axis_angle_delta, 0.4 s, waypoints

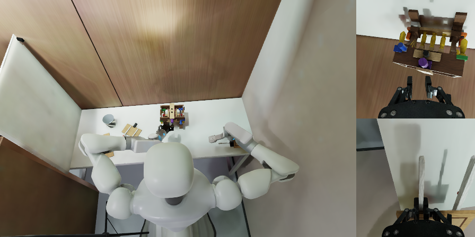R 373 -403 97, 13 -23 -96, 99 -2 14, 7. L 497 6 186, 73 -37 -58, 29 93 -23, 22. Camera -136 -29 1298, 52 -2 -85, -7 -100 -3

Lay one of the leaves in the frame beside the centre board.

right position: 3.4 8.0 2.1; rotation: -0.17 -0.53 0.83 26.5; gripper: 0.0
left position: -1.4 3.0 6.6; rotation: -0.70 0.03 -0.71 25.0; gripper: 2.3
